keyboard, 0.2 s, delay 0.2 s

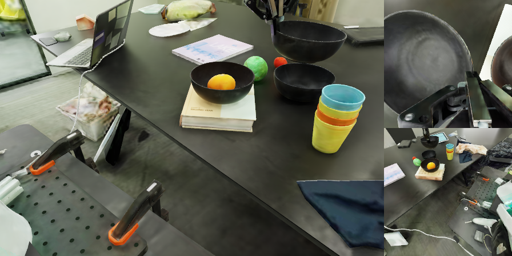R 190 192 642, 22 98 2, -97 22 -10, 4. Camera 410, -2 60 80, 100 3 0

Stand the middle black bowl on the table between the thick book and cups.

> a12 f2 s17 x4
